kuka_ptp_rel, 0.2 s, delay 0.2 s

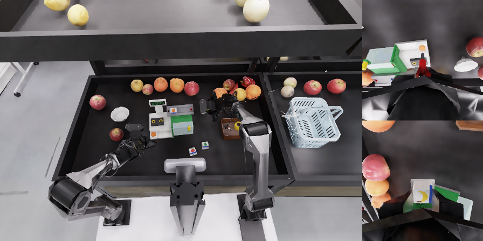R joints 10 127 -94 26 35 -104, 518 -154 146, 44 32 -84, -88 -2 -47, 30. L joints -32 80 -36 43 22 -61, 304 180 205, 62 -7 -78, 10 100 -2, 12. Camera -160 -4 1084, 54 0 -84, -3 -100 -2

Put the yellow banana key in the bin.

R: PTP_REL {A1 -1.22, A2 -1.10, A3 2.47, A4 -5.12, A5 1.04, A6 8.95}
R: GRIP(25.5)
L: GRIP(0.0)
